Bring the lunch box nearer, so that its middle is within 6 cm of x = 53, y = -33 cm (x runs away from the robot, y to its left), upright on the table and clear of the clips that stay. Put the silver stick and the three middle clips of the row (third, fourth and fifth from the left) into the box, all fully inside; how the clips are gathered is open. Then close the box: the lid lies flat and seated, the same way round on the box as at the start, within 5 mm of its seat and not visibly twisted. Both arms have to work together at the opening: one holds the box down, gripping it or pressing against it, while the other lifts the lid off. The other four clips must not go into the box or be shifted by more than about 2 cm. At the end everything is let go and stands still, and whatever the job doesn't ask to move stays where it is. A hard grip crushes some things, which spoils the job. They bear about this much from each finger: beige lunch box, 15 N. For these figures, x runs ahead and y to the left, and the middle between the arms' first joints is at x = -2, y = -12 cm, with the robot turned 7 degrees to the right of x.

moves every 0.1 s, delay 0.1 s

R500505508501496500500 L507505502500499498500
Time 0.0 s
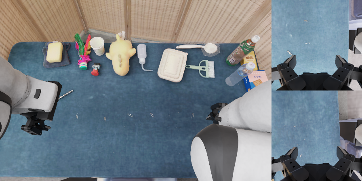C569 R559638260502600497489497401085e543550145 L435636275501600498490498401085e419551159

R501509517502493500500 L514510504500497495500
R502516529503488500493 L526519507500495491487
R502523538503484500493 L535528509499494489487
R503525537502484500495 L535532509498494489489
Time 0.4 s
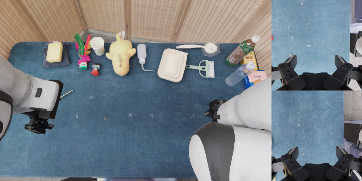C569 R559639264503600501495501400080e543549148 L438637277506600499492500400078e419550160

R504526540502482501494 L537535509498493488489
R505526543502481501494 L539536511498492488490
R506524542503482500495 L537534510499492488490
R505525544503482500495 L538535510499492487489
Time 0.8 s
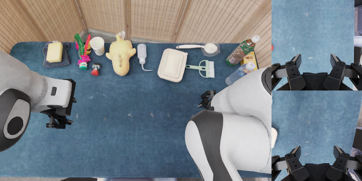C569 R559646275501600505512505401072e546545159 L449645279517598499497500400063e418548167

R505526545503481500495 L538535510499492487491
R504525543502482501500 L536534510499492488493
R504526544502482501495 L536535510499492488491
R504527546503481502495 L537535511500492487491
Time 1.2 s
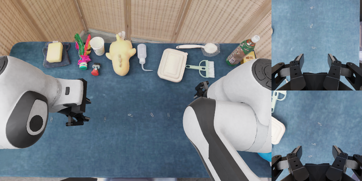C569 R561652286500600510529509405066e549543172 L460653282530595501505500400051e418545175

R502526544503482503500 L535534510500494488493
R502527545503482503495 L534536510501494488490
R502528546503482503495 L534537511501494488490
R502526545503483503500 L532536511501494489492
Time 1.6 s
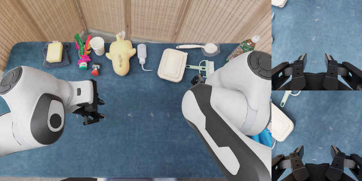C569 R561658298496599513545514412058e550543185 L472660285543590505512500401037e418543185

R503527546503482503495 L532537512502494490490
R503528548503481503495 L533537513502494490490
R504527546503482503500 L532535515502495491490
R504529547503482503495 L533536517503495492490
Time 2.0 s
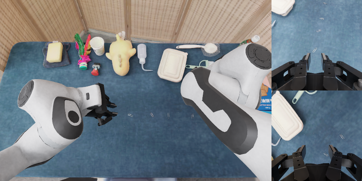C569 R561664309490598515560518422051e551545199 L482668286554583510519499402024e422542197

R504530548503482503495 L534537520503494492491
R504528546502483503500 L531536520503494492493
R505529547502482504495 L529535519503495493493
R505529548502482504495 L528534518504495494493
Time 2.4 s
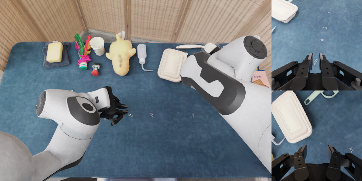C569 R562671321485597516572522434045e551549213 L492676289563576515526498403013e430544208

R503528545501482505500 L527530516503496494495
R502528545501482506500 L528527513503497493495
R501528545501482506500 L527526512503497493495
R500524538500485506500 L522522510502498495495
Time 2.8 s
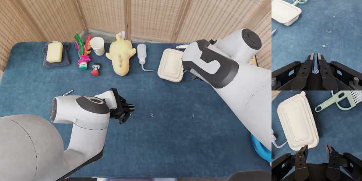C569 R563677333479597516581526448041e553556225 L499682293567571521531499405005e438546217

R500522535500486506493 L518519509502498496500
R499520532500487506493 L515516507502499497500
R499517529500488505495 L513514506502499497500
R499513521499491505500 L510511505501499498490
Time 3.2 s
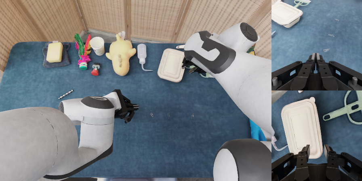C569 R563683342475596514587529459033e555563234 L503686295569568524533500406002e442549221

R499512518499492504500 L508509503
R499511516499493504500 L506507503
R499510515499493504500 L505506502
R499510513499494504500 L504506501
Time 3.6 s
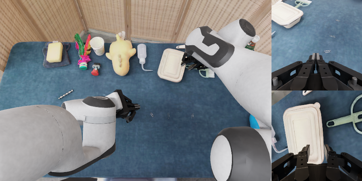C569 R563686348472595512589531466033e557568239 L505687295569568525534500406001e443549222

R499509510499495504500 L504507501
R499509509499495504500 L504507501
R499508509499495503500 L504507501
R499508510499495503500 L504506501
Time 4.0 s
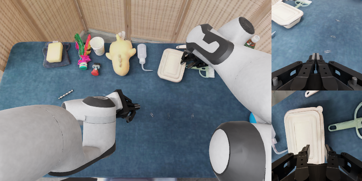C569 R564687350470595512590532469033e558571241 L505687295569568525534499406001e443549223

R499507508499496503500 L504506501
R499506505499496503500 L504506501
R500505502499497503500 L504505501
R500505501499498502500 L503505501
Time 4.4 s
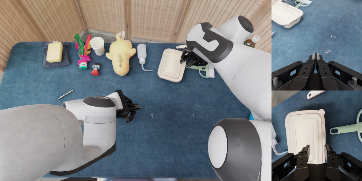C569 R563688352469595511590533471033e559573243 L505687295569568525534500406001e444550223

R500504500499498502500 L503504501
R499504500499498502500 L503504500
R499504500499498502500 L503504500
R499504500499498502500 L503504500
R499504500499498502500 L503504500
R499503500499498502500 L503504500
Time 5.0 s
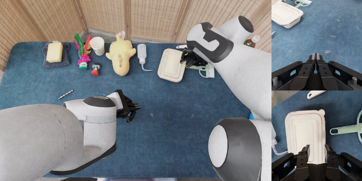C569 R563688352469594511590533472033e559573243 L505688295569567525534500406001e444550223

R500502500 L503504500
L502503501
L501501501
hold
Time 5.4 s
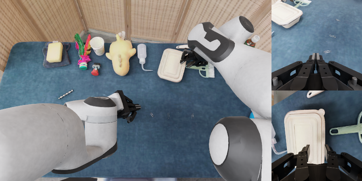C569 R564689352468594510590534473033e560574243 L506689295570567525534500406001e444550224

hold
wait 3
R501506499
R501510498
R501513497
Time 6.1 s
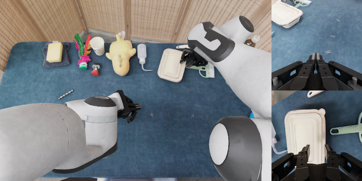C569 R564689352467594510590534473033e560574244 L506689295570567525534500406001e445550224

R501511498
R501510500
R501509501
R501507502
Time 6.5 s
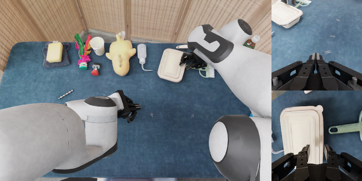C569 R564692351467594508590534473033e560576244 L506689295570567525534500406001e445550224

R501508503
R501509504
R501507505
R502505505502502499500
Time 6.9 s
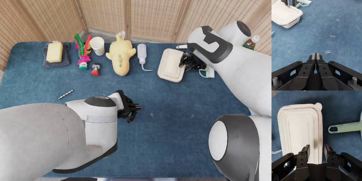C569 R563695350466594507590535473033e561577245 L506689295570567525534500406001e445550224

R502503505502502499500
R502502505502502499500
R502501505502502499500
R501501505502502499500
R501501505502502499500
R501501504502502499500
R501502504502501499500
R501502504
R501502503
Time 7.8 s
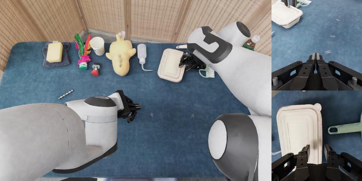C569 R564695351466594508590535473033e561577245 L506689295570567525534500406001e445550224

R501501503
R502501503
R502501503
R502501503
R502501503
R501501503
R501501502
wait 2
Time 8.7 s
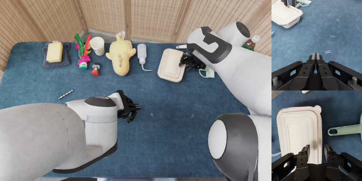C569 R564695352466594509590535473033e561577246 L506689295570567525534500406001e445550224

hold
hold
hold
R500500499500500499467
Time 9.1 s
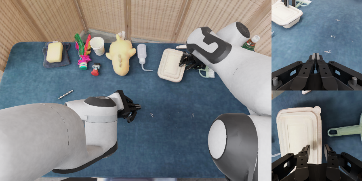C569 R564695352467594509590535473033e561577246 L506689295570567525534500406001e445550224

R500500499500500499467
R499500498500500499470
R499500498500500500479
R499500498500500500482
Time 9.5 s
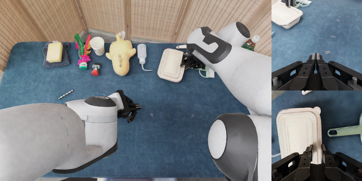C569 R564695352467594510590535473018e561577246 L506688296570567525534500406001e445550224

R499500498500500500482
R499500498500500500482
R499500498
R499500498
R499500498
R499500498
R497499493500503500490
R495498487500505500490
R491498477499509500490
R488498468499512499490
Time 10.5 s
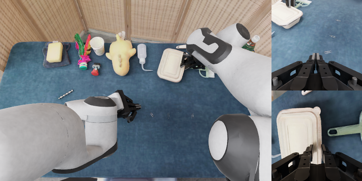C569 R564695351467594512589535471018e560576245 L506688296570567525534500406001e445550224

R484499459498515499490
R481499453497516499490
R479499449497517499490 L502505501501500498499
R479499447497518499490 L503510502502500496499
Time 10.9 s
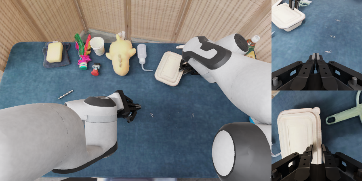C569 R561695344469593517584536459018e558569240 L506688296570567525534500406001e445550224

R479499447497518500490 L506518505502500493499
R479499447497518500490 L508527506503500492499
R479499448496518500490 L510531509502500493499
R479498450496518500490 L511532510502500494499
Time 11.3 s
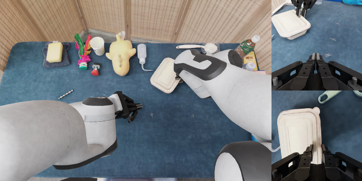C569 R555695330473593523575536444017e554561232 L508691296575560527534500406001e446552227

R483498461497514500490 L510526511501500497499
R485499466497512501490 L512522513
R487498471498511501490 L513519513
R488499475498511501490 L513517513501500499499
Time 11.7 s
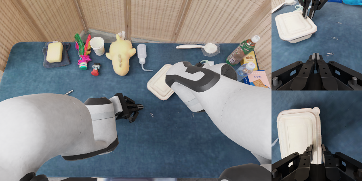C569 R551695321476594525568535436017e552557227 L509696298577558527534500406001e449555232

R489498481498508501490 L512516510
R489499484498507501490 L512516509
R490499487498506501490 L512516508
R490499488498506501490 L513515508
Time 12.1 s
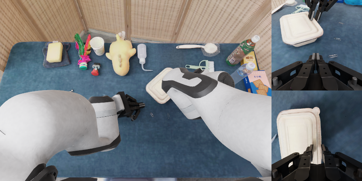C569 R549695316478594527563534430017e550555224 L511698300577557528534500406001e451558235

R489499488498506501490 L514515508
R490499491498505502490 L513514506
R490499491499504502490 L513513506
R491500492499504502490 L513513506
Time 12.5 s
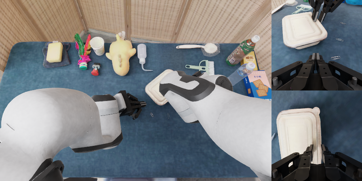C569 R548695313479594527560534428017e550554223 L513699302577557528534500406001e452559236

R491500493499504501490 L513513506
R492500494498503501490 L512512504
R493500496 L510512503
R493500497 L508511501
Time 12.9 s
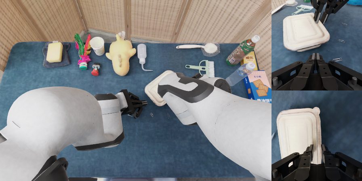C569 R548695312480594528559534427017e549554222 L514699303578556528534501406001e453560237

R494500498 L507511501
R494500498 L507510501
R494500498 L507510501
R494500498 L507510501
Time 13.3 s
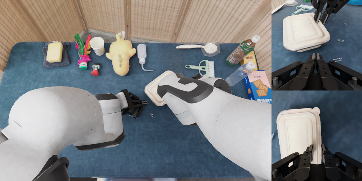C569 R547695312480594528558534426017e549554222 L514699303578557528534501406001e453560237

R495500499 L507510501
R497500499 L507510501
L506509501
L505507500
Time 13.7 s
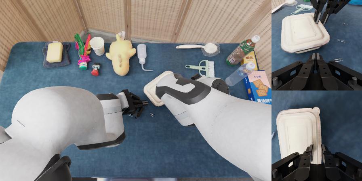C569 R546695312480594527557534425017e549554222 L516701303578557528534500406001e454561238

L502505501
L500502501
hold
hold
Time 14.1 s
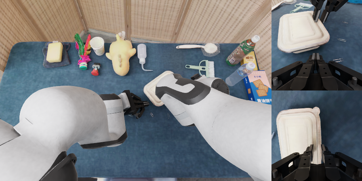C569 R546695312480594527557534425017e549554222 L516702303578557527533500406001e455562239

hold
hold
hold
hold
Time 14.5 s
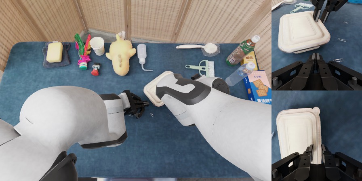C569 R546695311480594527557533425017e549554221 L516702303578557527534500406001e455562239

hold
L504500504
L508502507
L511502509
L513504509
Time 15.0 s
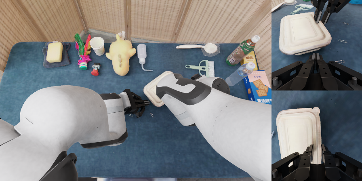C569 R546695311480594527557533425017e549554221 L518701305578556528534501406001e455563239

L513505509
L513505508
L513504508
L513502508
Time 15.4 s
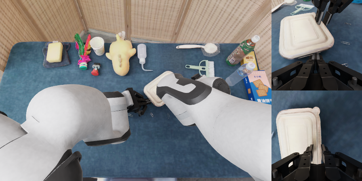C569 R546695311480594526557533425017e549554221 L519702306577557528533501406001e457564240

L513501508
R498501501 L512501507
R498499501 L512500507
R498498501 L513500507
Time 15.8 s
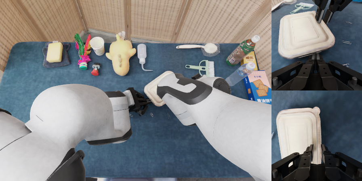C569 R547695311480594527557533425017e549554221 L520703307577558528533502406001e457564240

R498496501 L513500508
R497494500 L513499508
R497492500 L512499507
R496490500 L512498507
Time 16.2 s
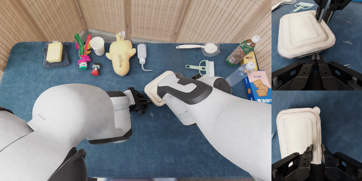C569 R547695312480594527557533425017e549554221 L521704307577558528533502406001e458565241

R496489499 L511498506
R496488499 L511497506
R495487499 L510497506
R495487499 L510497505
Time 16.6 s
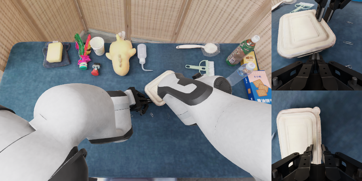C569 R547694312480594526557533425017e549553221 L521704308577558528533502406001e458565241

R496486499 L509497505
R497486500 L509497504
R500486501 L509497505
R503486502 L508497505
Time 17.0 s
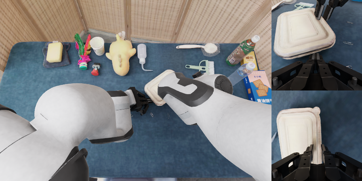C569 R547692312480594526557533425017e549553220 L522704308577558528533502405001e458566241

R505484503 L507497506
R505483504 L506497505
R503481503 L505497505
R501480503 L505497504
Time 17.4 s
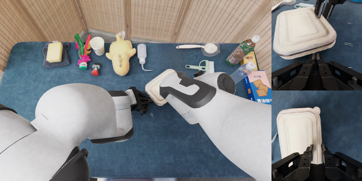C569 R548690312479595525558533425017e549552218 L522704308577557528533502405001e458566241

R500482502 L504497503
R499482501 L504497503
R499482499 L503497502
R499482498 L503497502
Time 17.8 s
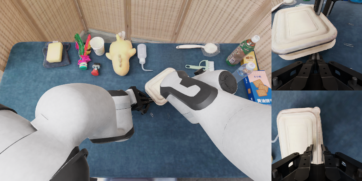C569 R547688313479594525558533425017e549551217 L523703308577557528533502405001e458566241

R500483497 L503497502
R502485498 L502498501
R504487499503502499490 L502499500
R506488500503502499490
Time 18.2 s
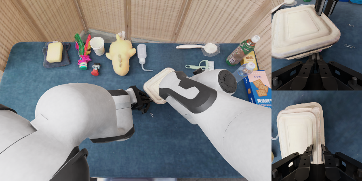C569 R546687312478594524558533426017e548550215 L523703309577557528533501406001e458566241

R506488501503502499490
R506488502503502499490
R506488502503502499490
R506488502503502499490
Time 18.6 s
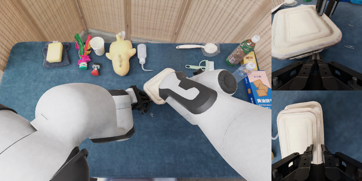C569 R546687312478595524558533426017e548550215 L523703309577557528534501406001e458566241

R506488502503502499490
R506488502503502499490
R505489502503502499490
R504492501
